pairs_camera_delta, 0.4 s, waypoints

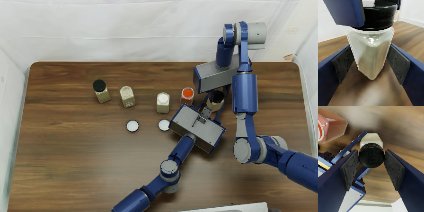R 185 -33 1169, 6 46 88, 95 -29 9, 41. L 183 -11 1224, 51 -61 60, 84 52 -18, 51. Camera 1205, 0 -32 -95

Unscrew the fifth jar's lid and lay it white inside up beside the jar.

R: position x=+1 y=+0 z=+0 rotation rx=-0.2 ry=-15.6 rz=-46.9 grip=-41 | L: position x=+0 y=+0 z=+0 rotation rx=+0.1 ry=-0.2 rz=+0.1 grip=-41
